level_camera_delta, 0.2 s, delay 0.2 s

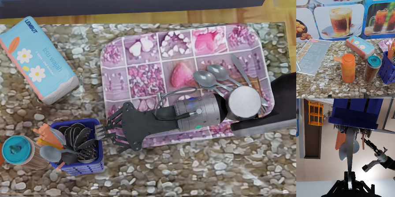R -81 698 125, -98 3 -21, 21 15 -97, 7. L -392 701 -61, 0 58 82, 100 2 -1, 69. Camera 959, 0 97 26, 100 0 0

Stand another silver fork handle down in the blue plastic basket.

R493529502500500499497
